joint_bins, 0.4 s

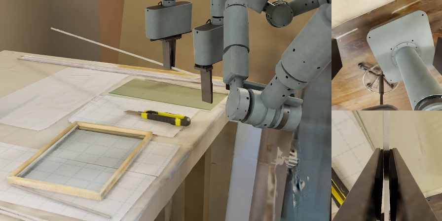R joints 156 -106 -88 -50 -10 116 35, 599 -130 117, 1 -1 -100, -43 -90 0, 5. L joints -121 -108 145 -103 -26 132 -52, 389 55 125, -4 -4 -100, -36 -93 5, 88. Camera 56 1224 573, 35 -85 -38, -93 -38 0

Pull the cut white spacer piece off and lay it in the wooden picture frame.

128 128 128 128 128 128 128 0 121 111 161 136 115 127 99 254
